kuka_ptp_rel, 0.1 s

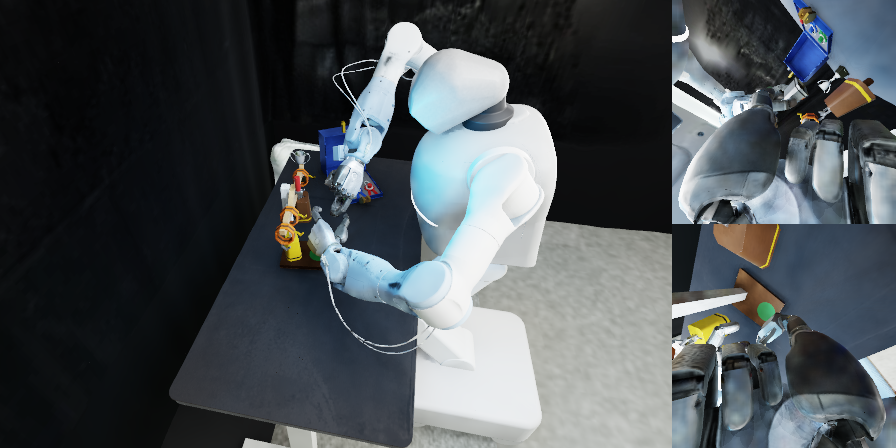R joints 134 -27 -52 116 -129 -3 -3, 400 -27 178, 52 -4 -85, -20 -98 -8, 35, tips -55 -71 199, -52 -114 199, -27 -76 98, -7 -80 92, 11 -87 83. L joints 62 -51 1 93 -61 -14 29, 404 23 171, -18 -95 -27, 98 -20 3, 72, tips -58 56 200, -58 140 200, -22 76 100, -3 78 94, 16 85 83. Camera 309 932 973, 7 -74 -67, -100 -10 0

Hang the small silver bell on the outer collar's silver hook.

R: PTP_REL {A1 0.10, A2 -0.13, A3 -0.09, A4 0.11, A5 0.02, A6 0.01, A7 -0.06}
R: GRIP(0.0)
L: GRIP(74.2)
